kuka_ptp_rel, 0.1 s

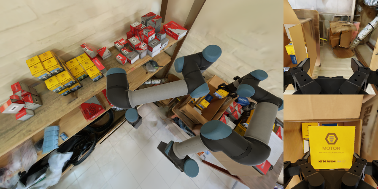R joints -184 -64 66 -92 -90 3, 684 -212 301, 0 0 -100, -12 -99 0, 76. L joints -221 -95 82 -88 -82 146, 480 104 472, 24 -3 -97, 12 99 0, 85. Camera -56 142 1049, 30 25 -92, 65 -76 1

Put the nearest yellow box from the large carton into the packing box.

R: PTP_REL {A1 -0.06, A2 0.34, A3 2.19, A4 -2.54, A5 0.00, A6 -0.05}
R: GRIP(75.6)
L: GRIP(85.0)
